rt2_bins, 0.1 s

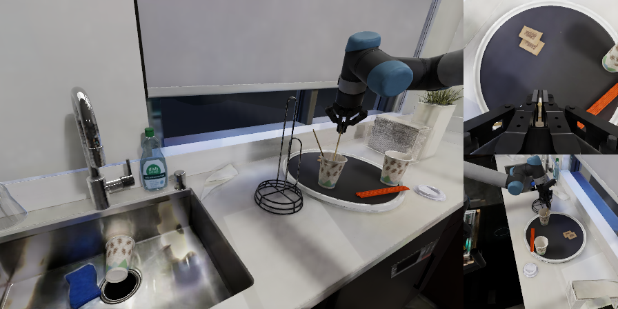R 677 -87 235, 26 -31 -91, -77 -64 -1, 4. Camera 129 555 457, 84 -35 -41, -37 -93 3

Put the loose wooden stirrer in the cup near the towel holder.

0 128 128 128 128 128 128 255
